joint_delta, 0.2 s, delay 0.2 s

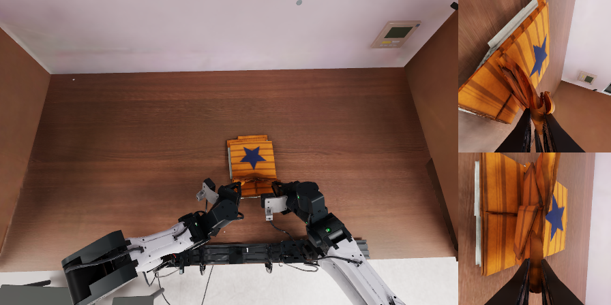R joints 23 34 13 -18 -6 -77, 210 -137 97, 66 40 -64, 68 5 73, 11. L joints -64 75 19 25 -26 -115, 212 -11 103, 73 -49 -47, 48 -12 87, 11. Camera 27 30 901, 36 -2 -93, -3 -100 1

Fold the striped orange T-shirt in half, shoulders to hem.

R543469480455539555489 L464531453557485495489
